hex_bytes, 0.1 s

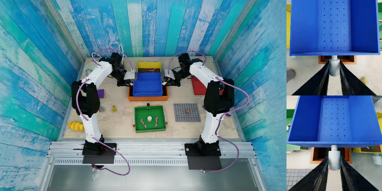R 137 730 505, -63 77 3, 0 -4 100, 22. L -109 730 504, 48 88 3, 0 3 -100, 22. Camera 852, -2 87 49, 100 2 0

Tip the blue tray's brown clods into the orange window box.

8078088048067F87F7FFF8027FC7FC80B7F97FDFFF
